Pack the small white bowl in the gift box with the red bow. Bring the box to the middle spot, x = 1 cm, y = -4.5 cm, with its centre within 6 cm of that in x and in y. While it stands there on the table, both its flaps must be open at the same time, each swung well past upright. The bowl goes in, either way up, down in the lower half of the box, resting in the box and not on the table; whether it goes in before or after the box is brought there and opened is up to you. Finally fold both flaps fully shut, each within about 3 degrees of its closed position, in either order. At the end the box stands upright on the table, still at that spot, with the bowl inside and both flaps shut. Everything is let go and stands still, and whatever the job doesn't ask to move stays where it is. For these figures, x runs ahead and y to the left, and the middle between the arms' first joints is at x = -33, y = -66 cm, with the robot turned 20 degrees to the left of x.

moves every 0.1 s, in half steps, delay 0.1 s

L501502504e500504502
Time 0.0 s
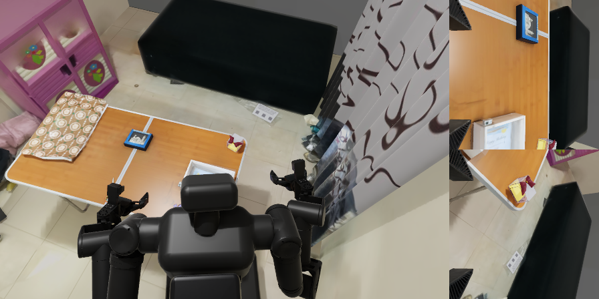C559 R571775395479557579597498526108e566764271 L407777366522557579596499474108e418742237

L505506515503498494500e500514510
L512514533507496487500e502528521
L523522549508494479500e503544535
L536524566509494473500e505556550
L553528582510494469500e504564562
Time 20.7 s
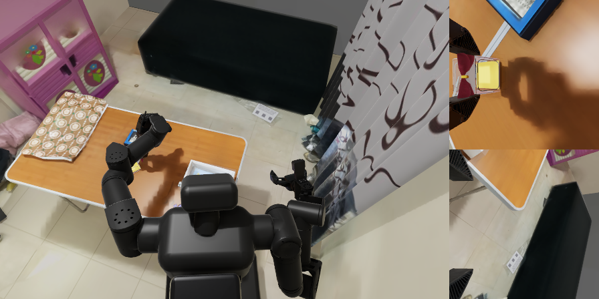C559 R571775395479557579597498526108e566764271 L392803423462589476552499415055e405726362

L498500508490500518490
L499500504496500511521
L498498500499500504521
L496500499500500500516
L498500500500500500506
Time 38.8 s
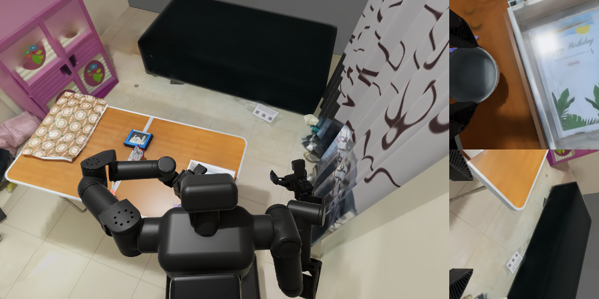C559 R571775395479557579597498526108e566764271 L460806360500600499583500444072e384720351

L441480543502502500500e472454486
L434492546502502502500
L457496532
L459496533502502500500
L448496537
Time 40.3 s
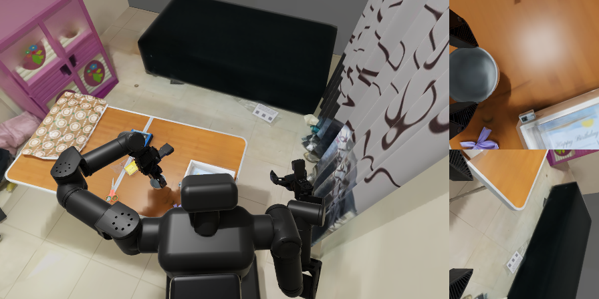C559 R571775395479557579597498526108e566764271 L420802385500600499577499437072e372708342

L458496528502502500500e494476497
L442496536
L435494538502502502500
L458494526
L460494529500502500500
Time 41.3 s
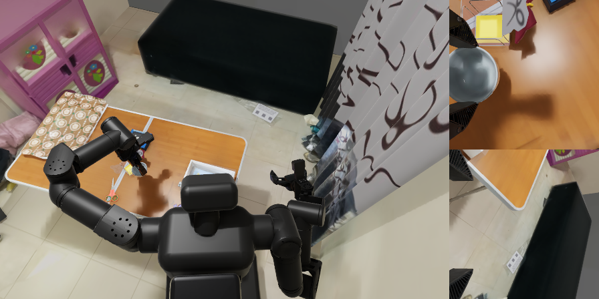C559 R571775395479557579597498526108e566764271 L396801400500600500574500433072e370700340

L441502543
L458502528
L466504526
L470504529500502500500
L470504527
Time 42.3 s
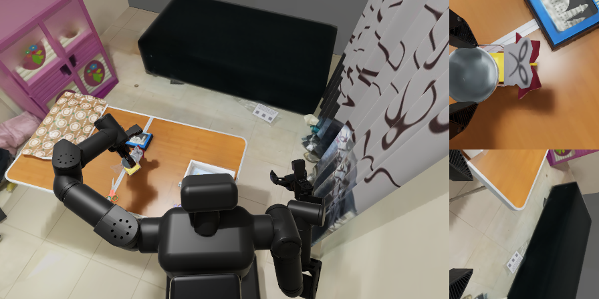C559 R571775395479557579597498526108e566764271 L380803412500600500573500432072e373699345

L490502508
L488502508
L490502510
L492502509
L495500503
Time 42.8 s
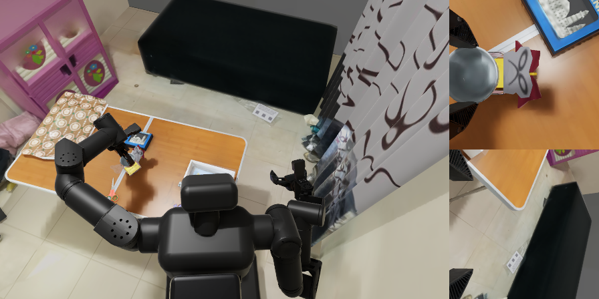C559 R571775395479557579597498526108e566764271 L378804414500600500573500432072e374700346

hold
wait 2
L496514501
L496526499
L496530499
L500522500
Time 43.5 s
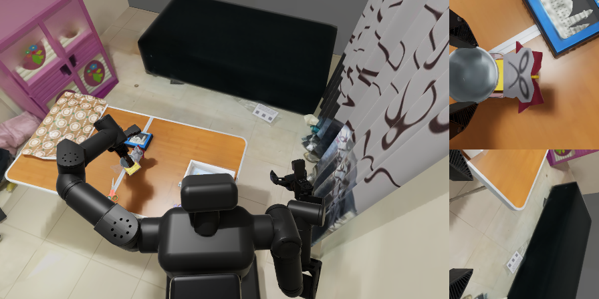C559 R571775395479557579597498526108e566764271 L377807414500600500573500432072e375701346

L500518500
L502510502
L502508502
L502508502
L502510500
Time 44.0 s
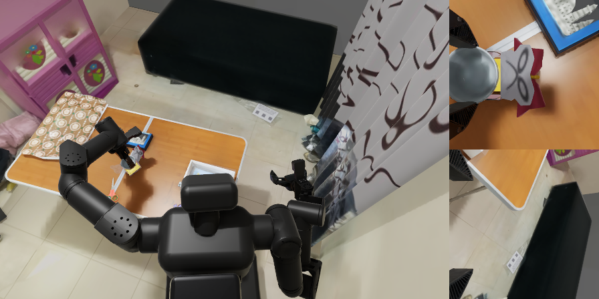C559 R571775395479557579597498526108e566764271 L377811414500600500573500432072e376703347

L502510502
L502510502
L502508502
L502504502500498500514
L502502502500498500511
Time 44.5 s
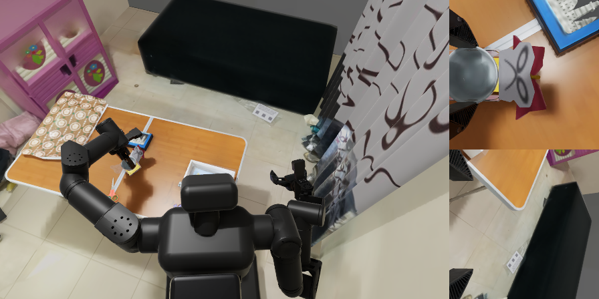C559 R571775395479557579597498526108e566764271 L377813414500600500573500432073e376704347

L500502500500500500508
hold
hold
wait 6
L490464488500500500492
L480428476500500500492
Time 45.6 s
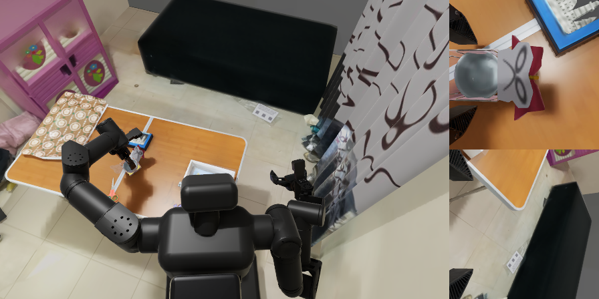C559 R571775395479557579597498526108e566764271 L377812413500600499573500432081e375704346

L474426475502500498484
L475442473502500498484
L472452466500500500484
L474450468500500500484
L467466461500500500484
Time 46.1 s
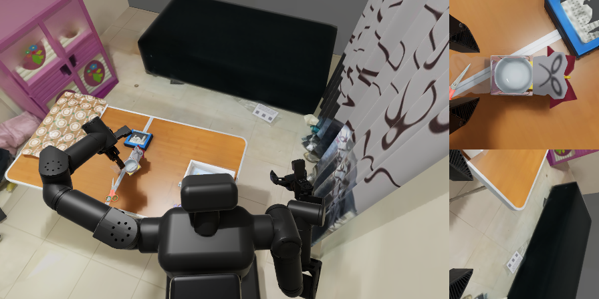C559 R571775395479557579597498526108e566764271 L369797406500600500573500432060e367697336

L458482453500500500484
L472494464500500498484
L482522476500500498484e487518473
L480548476500502500486
L477564463498500500491
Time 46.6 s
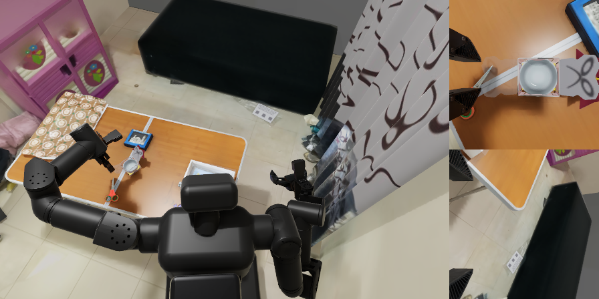C559 R571775395479557579597498526108e566764271 L361797398500600501573501432035e362697326

L482540476
L506516501
L524504525
L532486535
L532470533
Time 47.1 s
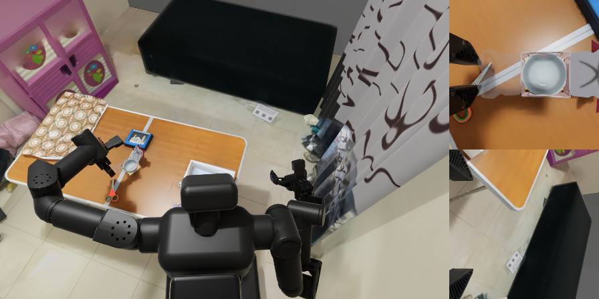C559 R571775395479557579597498526108e566764271 L361804397499600500573500432029e363699327

L541472543
L547482552
L548500554
L549512552
L534512533
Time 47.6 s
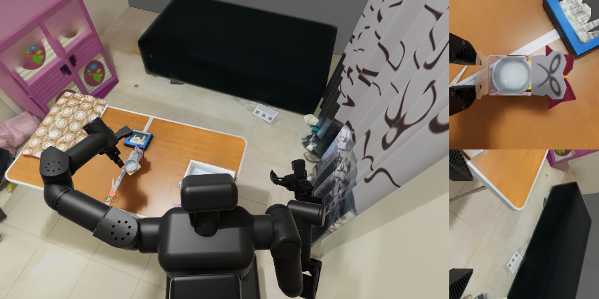C559 R571775395479557579597498526108e566764271 L372800408499600500573500432029e369698338

L526526525
L522540525
L519534516e517528520
L509524506e509524508
L507526503
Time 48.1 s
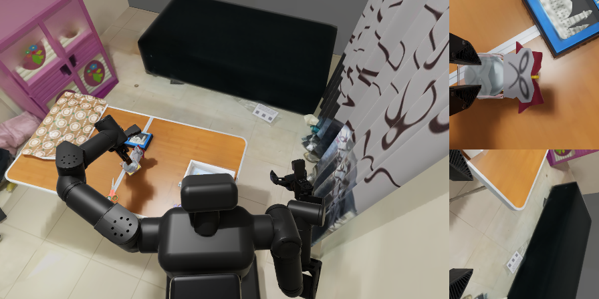C559 R571775395479557579597498526108e566764271 L377807414499600500573501432029e374703346

L506522503
L504514501
L502506500
L502504498
L508478502
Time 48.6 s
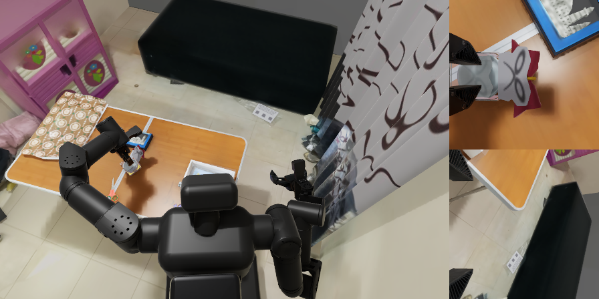C559 R571775395479557579597498526108e566764271 L378810415500600500573500432029e375705346

L513452507
L510460510
L503484507
hold
hold
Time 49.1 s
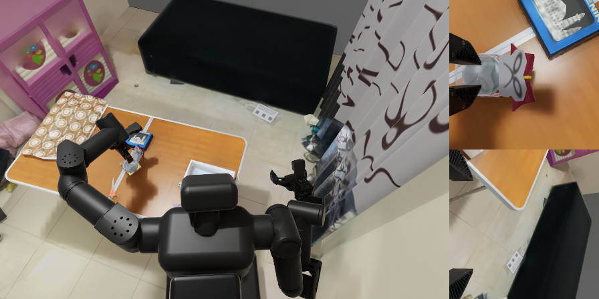C559 R571775395479557579597498526108e566764271 L379804416500600500573500432029e376702347

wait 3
L527474528
L550448555
L558454566
L544478555
L540492546
